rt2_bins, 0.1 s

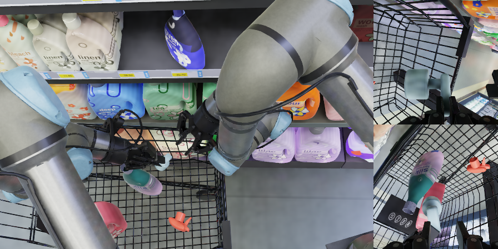R 459 3 -330, -13 62 -77, -89 -42 -19, 34. L 449 83 -361, -26 -74 -62, 8 -66 75, 10. Camera 4 -7 860, 40 -1 -92, -27 -96 -10

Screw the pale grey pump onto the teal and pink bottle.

0 129 129 127 128 128 129 156 127 128 127 127 128 128 254
